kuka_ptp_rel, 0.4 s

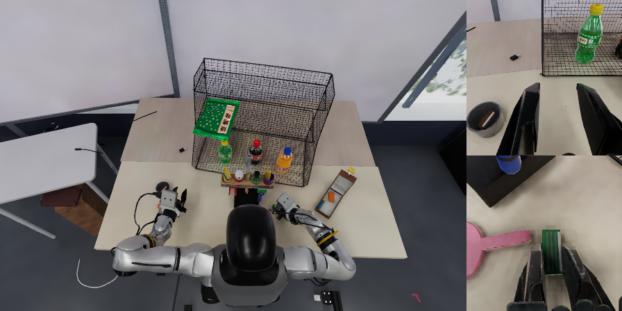R joints -4 -58 14 -27 41 42 19, 258 -136 12, 50 49 -71, 69 -72 -1, 14. L joints -37 117 -89 -36 -82 -47 10, 270 240 160, 95 -20 -24, -21 -98 -1, 30. Camera -150 38 1027, 55 1 -83, 0 -100 -1

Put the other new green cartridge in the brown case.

R: PTP_REL {A1 -1.77, A2 -4.47, A3 -9.06, A4 -6.53, A5 10.47, A6 9.49, A7 -1.59}
R: GRIP(0.0)
L: GRIP(30.5)
